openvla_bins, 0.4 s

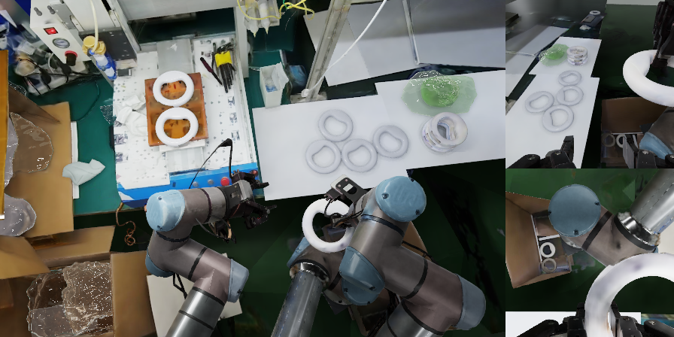R 246 136 844, 0 28 96, -99 12 -3, 28. L 38 73 861, 70 -3 72, 31 92 -25, 55. Camera 1220, 0 -28 -96

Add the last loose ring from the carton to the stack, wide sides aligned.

128 128 128 128 128 128 0 129 129 127 128 128 129 160
